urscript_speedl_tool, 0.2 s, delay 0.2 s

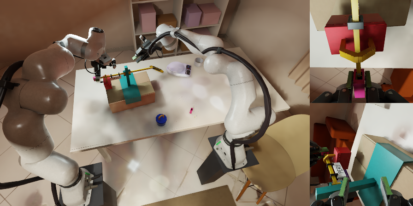R -141 813 981, -80 50 -34, 34 83 44, 50. L -385 810 791, -25 97 -7, 28 0 -96, 17. Camera 1084, 0 81 59, 100 0 0

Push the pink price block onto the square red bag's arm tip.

speedl(in_tool([0.000, 0.000, 0.000, 0.00, 0.00, 0.00]), a=5) # right
rq_move(105) # right
speedl(in_tool([0.005, -0.001, -0.003, 0.00, 0.00, 0.00]), a=5) # left
rq_move(254) # left
